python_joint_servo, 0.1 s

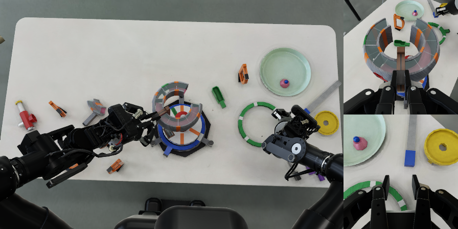R joints 77 -35 -31 84 -23 -28 -44, 424 -376 72, 45 -39 -80, -65 -76 0, 41. L joints -129 47 53 -119 63 0 -2, 356 90 304, 43 -61 -66, -81 -58 1, 13. Camera 140 29 1358, 21 1 -98, 5 -100 0
right.servo_j([1.335, -0.603, -0.540, 1.472, -0.400, -0.483, -0.767])
right.gripper.move(0.041)
left.servo_j([-2.253, 0.819, 0.917, -2.070, 1.097, 0.005, -0.043])
left.gripper.move(0.013)

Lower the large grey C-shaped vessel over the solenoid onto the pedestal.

right.servo_j([1.322, -0.559, -0.592, 1.369, -0.301, -0.488, -0.702])
right.gripper.move(0.040)
left.servo_j([-2.195, 0.799, 0.916, -2.107, 1.148, 0.089, -0.010])
left.gripper.move(0.000)
